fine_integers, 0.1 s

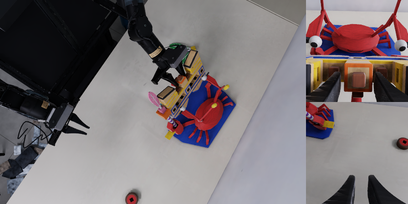R 223 -267 227, 79 11 -60, 15 -99 3, 15. L 391 69 198, 77 -6 -64, -3 -100 6, 42. Camera 453 -195 964, -12 18 -98, 84 55 0
22321,-26718,22691,-27633,-2316,-13755,1477,39131,6916,19837,27863,-36,13024,4208

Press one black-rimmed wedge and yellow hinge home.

22323,-26714,22674,-27633,-2314,-13750,1563,38869,7017,19965,27831,-109,13054,4338
